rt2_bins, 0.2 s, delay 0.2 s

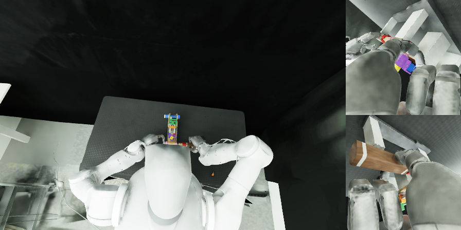R 377 -128 93, 2 25 -97, -100 3 -1, 20, tips -41 -82 194, -38 -110 194, -21 -77 97, -3 -80 91, 17 -87 79. L 372 60 92, 2 -71 -70, 100 7 -5, 15, tips -41 89 191, -40 110 192, -20 80 100, 0 82 92, 19 85 84. Camera 52 -12 1242, 43 2 -90, 10 -99 2

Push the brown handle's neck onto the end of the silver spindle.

0 128 130 128 128 128 128 255 128 128 128 128 128 128 128 128 128 128 128 128 128 128 128 128 125 128 128 128 128 255 128 128 128 128 128 128 128 128 128 128 128 128 128 128 128
